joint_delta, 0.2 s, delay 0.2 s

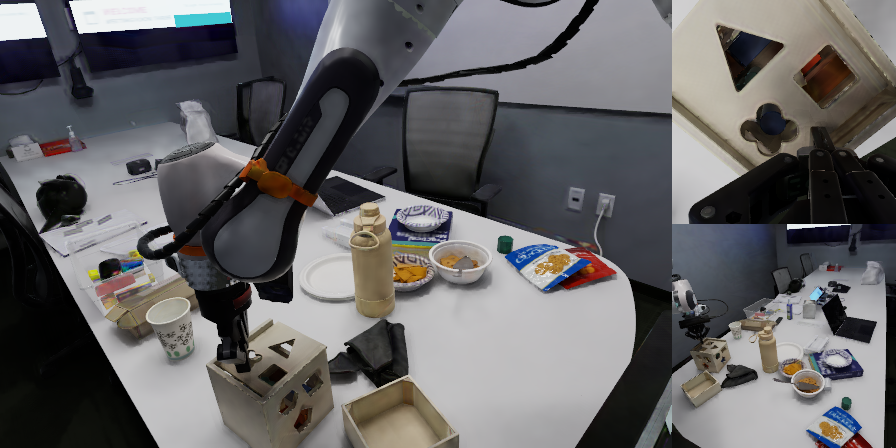R joints 16 36 18 -108 -18 142 -10, 525 353 153, 0 -1 -100, -81 58 0, 0. Camera 37 523 613, 71 -56 -43, -65 -75 -10

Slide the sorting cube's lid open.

R503507495490495517512499
